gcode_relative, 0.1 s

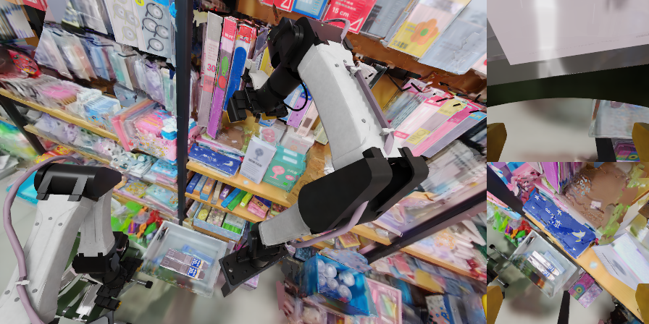R 279 -273 307, 47 1 -88, -1 -100 -1, 94. L 149 137 -262, -12 -14 -98, 78 -63 -1, 90. Camera -73 3 563, 54 -47 -69, -45 -86 23

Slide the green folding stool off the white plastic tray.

T2 G91 G1 X8.0 Y9.3 Z0.1 A0.0 B0.2 C-0.2 S89.0
